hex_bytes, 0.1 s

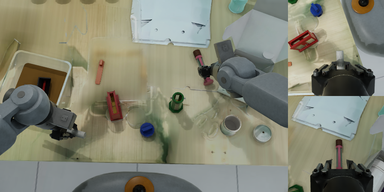R 212 1191 507, -13 89 44, 96 0 28, 41. L -218 1158 271, 20 98 -1, -32 6 -95, 20. Camera 1251, 0 95 32, 100 0 0

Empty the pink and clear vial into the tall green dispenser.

8008008008008008009657EC84287B7C27A482CFFF
